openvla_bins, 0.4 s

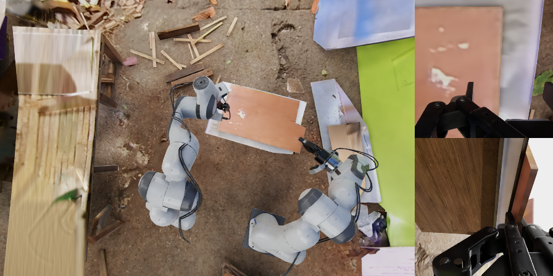R 512 9 1397, -72 -64 26, -17 -20 -97, 7. L 60 -156 1388, 25 22 94, -92 -26 30, 80. Camera 1794, -6 -9 -99

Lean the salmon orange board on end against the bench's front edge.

138 131 125 128 128 128 0 128 128 128 128 128 128 234
